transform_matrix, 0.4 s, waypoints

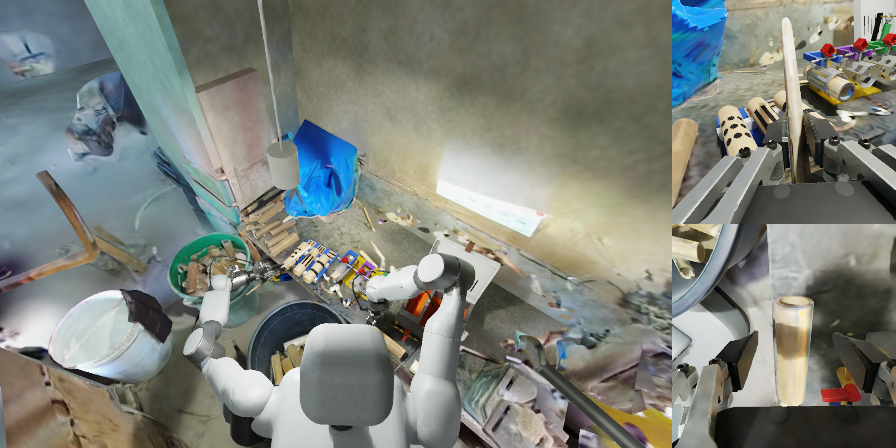R 400 -155 89, -9 -10 -99, 78 -63 0, 70. L 647 294 160, 50 -83 -24, -85 -52 0, 15. Camera -110 18 1335, 67 2 -74, 4 -100 1
right matrix: 0.620 0.780 -0.086 0.400 0.773 -0.626 -0.105 -0.155 -0.136 -0.002 -0.991 0.089; gripper: 0.070
left matrix: 0.130 -0.854 0.504 0.647 -0.206 -0.520 -0.829 0.294 0.970 0.004 -0.244 0.160; gripper: 0.015

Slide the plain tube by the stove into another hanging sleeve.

right matrix: 0.633 0.769 -0.087 0.398 0.762 -0.639 -0.103 -0.157 -0.135 -0.001 -0.991 0.025; gripper: 0.066
left matrix: 0.130 -0.854 0.504 0.647 -0.206 -0.521 -0.828 0.294 0.970 0.004 -0.244 0.160; gripper: 0.000
